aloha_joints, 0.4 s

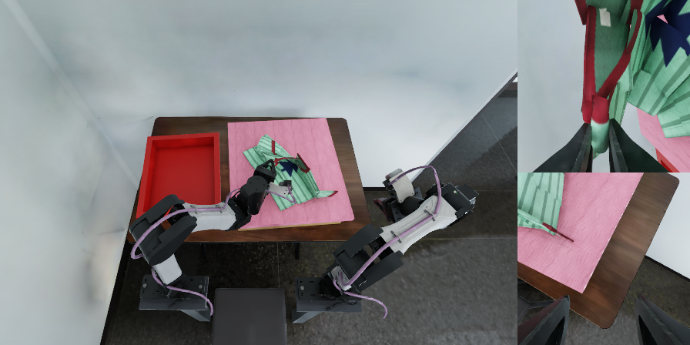R joints -60 79 76 -82 -44 -90, 219 -391 262, 63 30 -72, 51 -86 9, 49. L joints -51 96 44 42 -31 92, 359 -55 221, 93 -34 -14, -9 16 -98, 11. Camera -169 -3 1009, 53 -1 -85, 1 -100 2
[-0.885, 1.678, 0.775, 0.740, -0.533, 1.613, 0.13, -1.039, 1.372, 1.323, -1.437, -0.772, -1.575, 0.55]

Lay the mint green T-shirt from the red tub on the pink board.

[-0.951, 1.598, 0.521, 0.953, -0.667, 1.541, 0.00, -1.039, 1.372, 1.323, -1.437, -0.772, -1.575, 0.54]
